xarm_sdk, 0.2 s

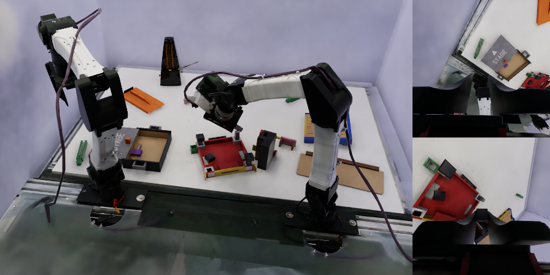R 263 -21 122, 64 14 -76, 74 -36 56, 25. L 160 448 245, 33 24 -91, 60 -80 0, 40. Camera -714 -79 863, 77 11 -63, 14 -99 0
right.set_servo_cartesian([263.2, -21.4, 122.0, 143.3, -19.6, 78.4])
right.set_gripper_position(237)
left.set_servo_cartesian([160.5, 447.7, 244.7, 179.8, -24.4, 36.7])
left.set_gripper_position(376)

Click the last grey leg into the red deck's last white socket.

right.set_servo_cartesian([238.0, -7.1, 117.6, 137.4, -29.6, 74.3])
right.set_gripper_position(92)
left.set_servo_cartesian([160.6, 447.8, 244.7, 179.9, -24.6, 36.7])
left.set_gripper_position(377)
